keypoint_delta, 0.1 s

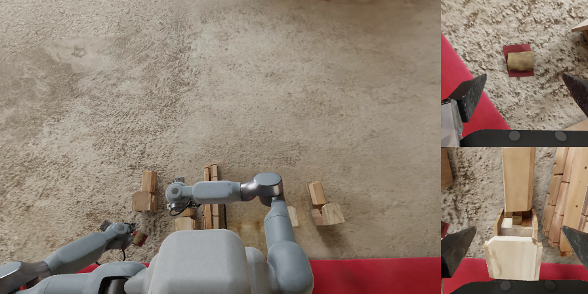R -178 1244 249, -4 100 0, 100 4 7, 101. L -451 1294 128, -18 98 10, 50 0 87, 89. Camera 1453, 0 90 43, 100 0 0

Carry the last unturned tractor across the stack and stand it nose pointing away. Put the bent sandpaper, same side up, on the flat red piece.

done
